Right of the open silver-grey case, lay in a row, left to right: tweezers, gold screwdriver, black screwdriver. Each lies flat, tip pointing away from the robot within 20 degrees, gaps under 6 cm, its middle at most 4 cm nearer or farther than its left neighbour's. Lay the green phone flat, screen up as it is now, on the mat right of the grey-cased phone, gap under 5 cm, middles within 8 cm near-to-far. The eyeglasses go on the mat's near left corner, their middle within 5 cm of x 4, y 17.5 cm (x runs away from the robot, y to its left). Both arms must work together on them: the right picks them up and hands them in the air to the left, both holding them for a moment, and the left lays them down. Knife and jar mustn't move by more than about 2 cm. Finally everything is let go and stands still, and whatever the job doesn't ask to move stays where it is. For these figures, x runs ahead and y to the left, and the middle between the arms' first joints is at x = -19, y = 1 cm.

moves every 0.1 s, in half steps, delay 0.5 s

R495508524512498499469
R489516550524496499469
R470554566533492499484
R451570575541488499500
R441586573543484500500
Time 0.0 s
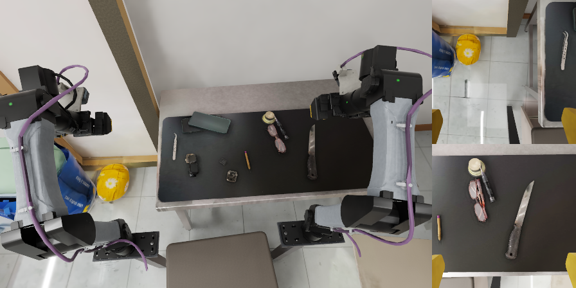C558 R582640361498586551600501503093 L407641355495586552599499511093

R440586579546484502500
R441586581546486504500
R438586580545486506500
R444584568538486506500
R448586559530488506500
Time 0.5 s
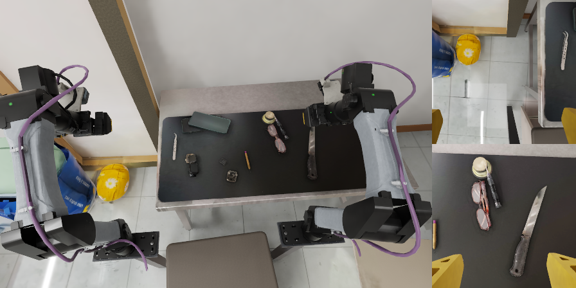C558 R575659367493583555599501512063 L407641355495586552599499511093

R464568539517492504500
R475546518507494503500
R487506517509498502500
R491492516509500502500
R492494512507500503500
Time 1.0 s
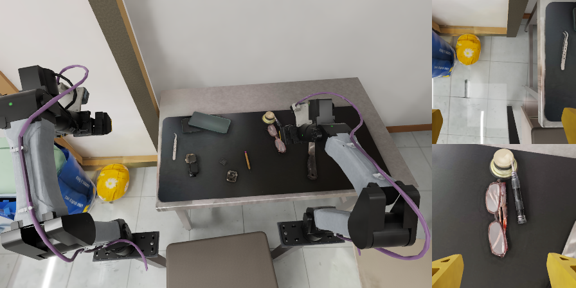C558 R565685372485578561598501522063 L407641355495586552599499511093

R494496510
R495498507
R495498507
R495500505
R497500503
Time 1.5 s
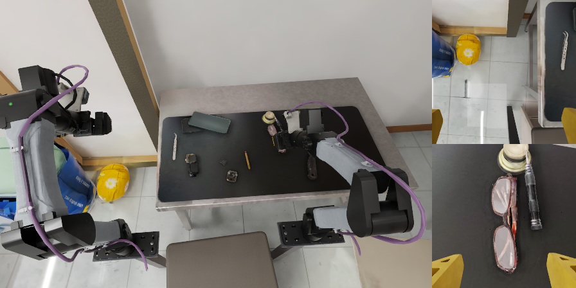C558 R562694374483576562597501525063 L407641355495586552599499511093

hold
hold
hold
R498502517508498500500
R494502536515496501500
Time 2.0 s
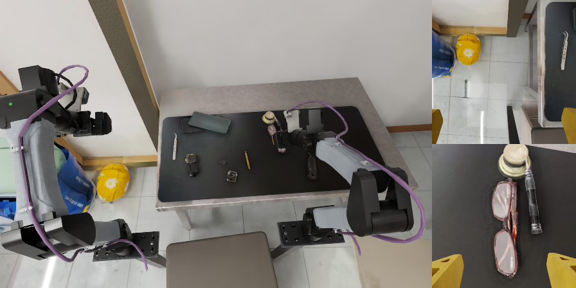C558 R562693375483575563597501525063 L407641355495586552599499511093

R494536538515496501500
R495564534515496501500
R497578515508496500500
R497572507504496501500
R498542511506496501500
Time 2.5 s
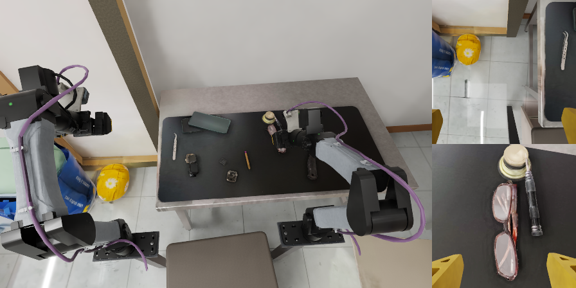C558 R561694377482574565597501525063 L407641355495586552599499511093

R498526511506496501500
R499518506
R500516500502498500500
R500510500
R499502504
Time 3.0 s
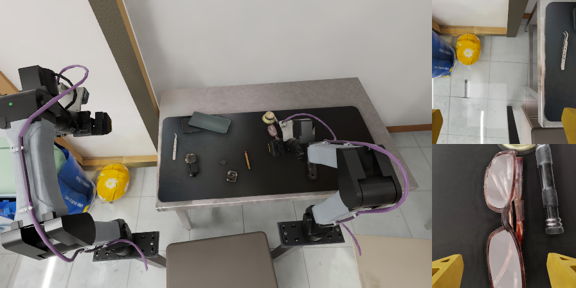C558 R561712377482576563597502525063 L407641355495586552599499511093

R499498504
hold
hold
hold
R500500502500496500460
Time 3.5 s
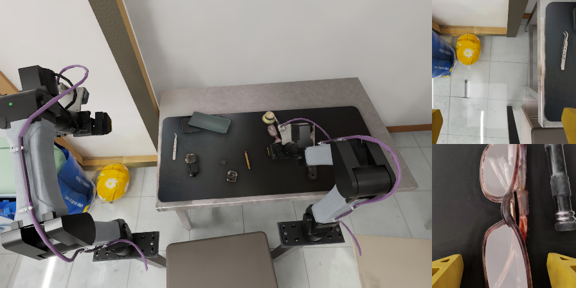C558 R561715377482575563597502525063 L407641355495586552599499511093

R500500502500498500460
R500500502500498500477
R498498502500498500491
R500498502500498500492
R498498502500498500492
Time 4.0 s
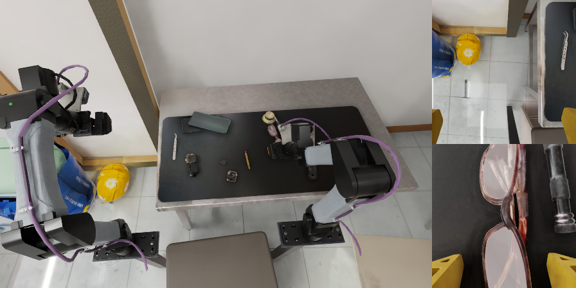C558 R561715377482575564597502525053 L407641355495586552599499511093

R500494484489498498490 L510512508498478498468
R502488463477500499490 L520522514493454497469
R498432466479500499490 L562548531486438493484
R496382472485500499490 L594572544481428490500
R444370486502488500490 L618590549475428487500
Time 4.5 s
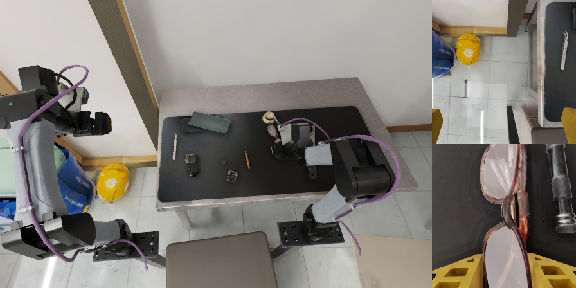C558 R561715377482575563597501526029 L407641355495586552599499511093

R391388490511476502490 L622596548472428486500
R347450467504464501490 L621590546474428485500
R343482460500464500490 L625580545476430485500
R346490463500466498490 L627570545478432484500
R343490470502466500490 L630570540476434483500
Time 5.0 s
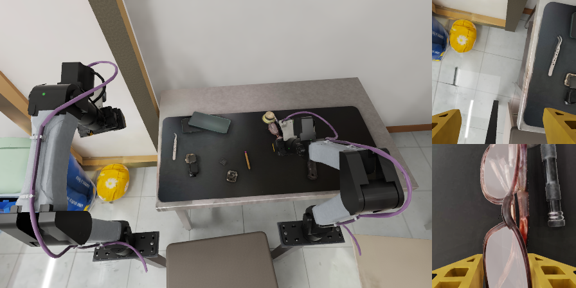C558 R559700376480576562596502529029 L423650361489591540594497533062

R342488474502466500490 L631574536473438481500
R340486475504466501490 L631578528471440480500
R361480484507472503490 L609568518474452483500
R382480488507478503490 L586556509477464487500
R424478501507490503490 L549536497480478494500
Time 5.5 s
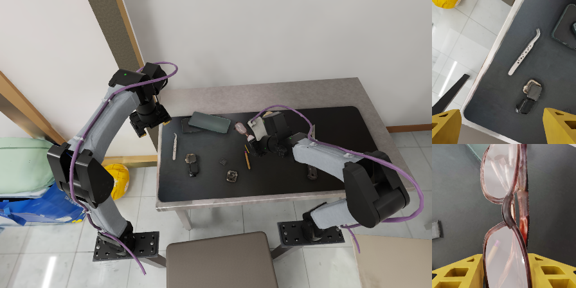C558 R524697366459576550579503561029 L451669374488597521577496564062

R453478509507498503490 L526522490484488500500
R478480513505504503490 L508512480484494504500
R491482512505506503490 L501510475484496504500
R492484512505506503490 L498510472485498505500
R494484512504506501490 L498512472485498505500
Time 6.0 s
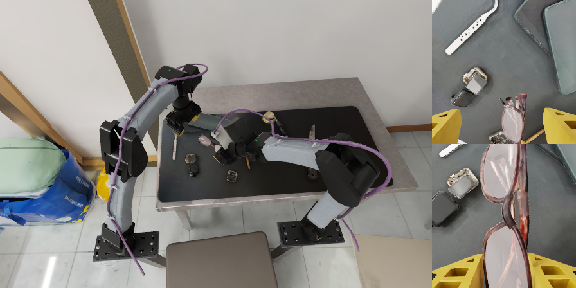C558 R500698359449577538562503578029 L472682383496599511559494580062

R494484512504506501490 L498512474487500505500
R494484512505506503490 L498512474487500505500
R496486509504506501490 L499510476487500505500
R497490507502506502490 L498510482491500504500
R497490507 L498504490494500501500
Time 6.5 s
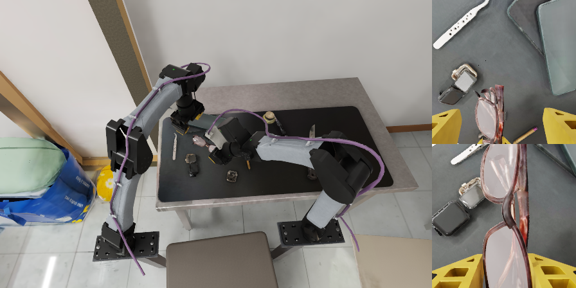C558 R496697359447577537560503580029 L474682384497599510556493583062

R499494504 L497500495
hold
hold
hold
hold
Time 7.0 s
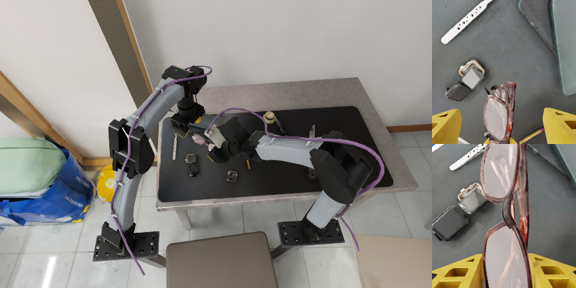C558 R495696360448576539562502579029 L474684381494600505556499583062

L519518494495504487500
L541538489490506474500
L544546486489508472500
L539538491494508473500
L528520498499508478500
L519506502502506483500
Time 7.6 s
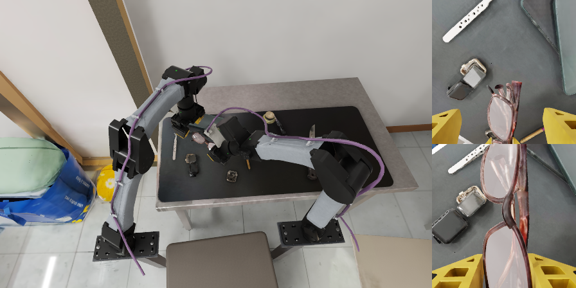C558 R495695361448575540563502578029 L474685380495600503556501583062

L512494508506506488500
L509488510508506492500
L507486511509506494500
L505486511509504494500
L505486511509504494460
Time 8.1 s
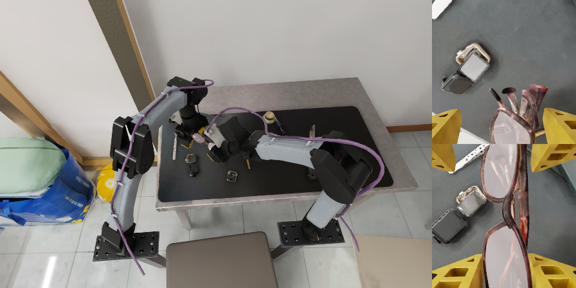C558 R495695361448575540563502578029 L478695375504600491557505582062

L505486511509504494460
L504486509507504494477
L501486504505504497492
L503486503505504497492
L502486502503504497492
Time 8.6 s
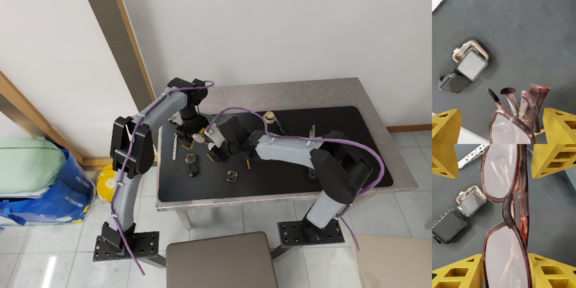C558 R495695361448575540563502578029 L479696375505599491557505582043

L502486502
L502488502
L502488502
L502490500
L502490502
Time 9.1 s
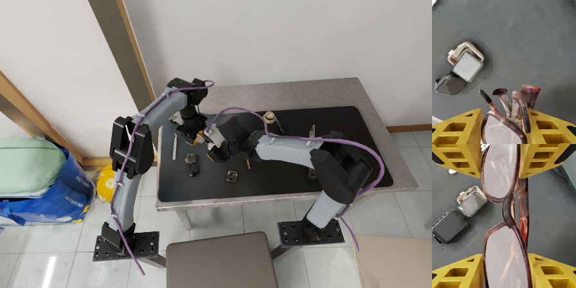C558 R495695361448575540562502578029 L479696376506599492558502581028

L502490500
R503502497 L502490500
R503504497 L502492500
R503504497 L502492500
R503504495 L502494500
R503506495 L502496498
R503508495
R503508495
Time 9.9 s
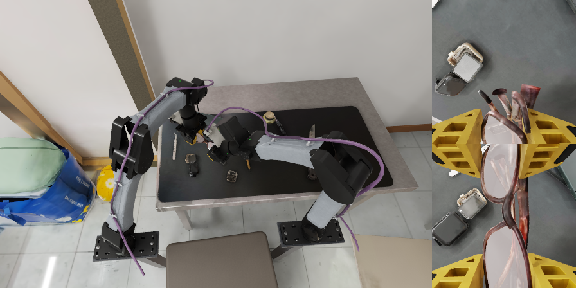C558 R495695361447575541563502578029 L479695376507600493559501581028

R503508495
R503508495497498497530
R503508495497498497530
R502506498500498498520
L494514501
R497500503 L492524500497496507490
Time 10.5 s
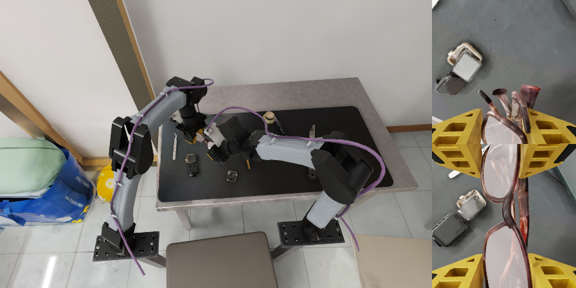C558 R495694361447574541563501578029 L479695376507600494559501580028

R497500503 L492526500497498507490
R527502482495502495500 L492524502497496507490
R557508460489506488500 L492524502497496507490
R611506438470526468500 L485528497501506504490
R652496429454546451500 L477530497506514501490
